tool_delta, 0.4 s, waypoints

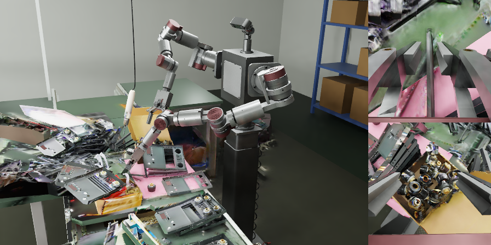R -161 703 1865, -30 86 -41, -81 0 59, 83. L -294 859 1644, -54 81 22, 25 -10 96, 23. Camera 880, 0 34 94, 100 0 0

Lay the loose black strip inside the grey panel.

R502501500500500500500 L498501503500500500477
